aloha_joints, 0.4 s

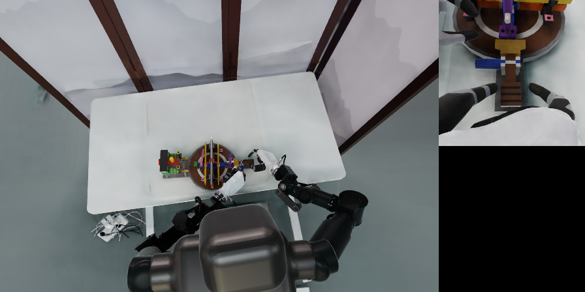R joints 40 -33 15 91 -66 -24 -26, 411 -132 55, 5 73 -68, 100 -3 3, 36, tips -31 127 185, -37 178 193, -34 130 137, -57 133 135, -75 133 133. L joints -15 -5 -35 -86 -135 -8 -3, 365 -56 76, 71 3 -70, 5 -100 0, 27, tips 47 129 181, 54 171 190, 48 129 136, 70 130 131, 89 132 128. Camera 40 19 1244, 36 -2 -93, -8 -100 -2
[-0.268, -0.085, -0.606, -1.505, -2.361, -0.141, -0.053, 0.29, 0.047, 0.129, 0.181, 0.054, 0.171, 0.190, 0.048, 0.129, 0.136, 0.070, 0.130, 0.131, 0.089, 0.132, 0.128, 0.698, -0.583, 0.255, 1.594, -1.155, -0.412, -0.456, 0.39, -0.031, 0.127, 0.185, -0.037, 0.178, 0.193, -0.034, 0.130, 0.137, -0.057, 0.133, 0.135, -0.075, 0.133, 0.133]

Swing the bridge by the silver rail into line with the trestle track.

[-0.263, -0.084, -0.604, -1.507, -2.365, -0.136, -0.062, 0.34, 0.047, 0.129, 0.181, 0.054, 0.170, 0.190, 0.048, 0.129, 0.136, 0.069, 0.130, 0.131, 0.089, 0.132, 0.128, 0.698, -0.600, 0.273, 1.629, -1.153, -0.398, -0.484, 0.45, -0.031, 0.128, 0.185, -0.037, 0.178, 0.193, -0.034, 0.130, 0.137, -0.057, 0.133, 0.135, -0.075, 0.133, 0.133]
